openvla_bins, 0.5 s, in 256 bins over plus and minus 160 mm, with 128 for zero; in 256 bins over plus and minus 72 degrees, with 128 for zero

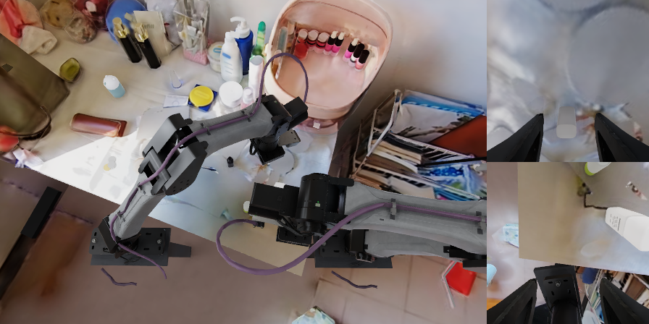R 109 139 628, 0 33 94, 17 -93 33, 53. L 65 -25 828, 0 34 94, 41 86 -31, 45. Camera 796, 0 -33 -94

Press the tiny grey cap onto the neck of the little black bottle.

128 128 128 128 128 128 155 128 127 128 128 128 128 128
